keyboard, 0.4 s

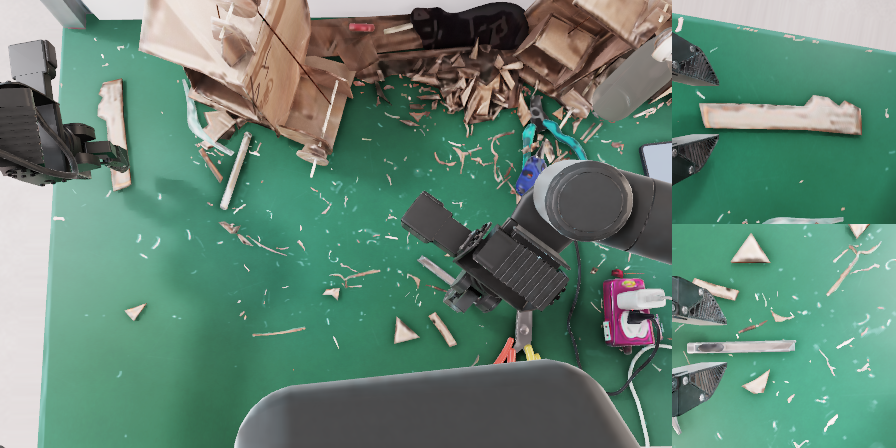R 190 813 79, 0 100 0, 62 0 78, 36. L -353 809 253, -3 99 15, 98 0 20, 47. Camera 870, 0 98 20, 100 0 0

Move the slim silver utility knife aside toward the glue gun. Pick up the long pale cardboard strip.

R> a1 f1 x1 L> f2 w1 x1
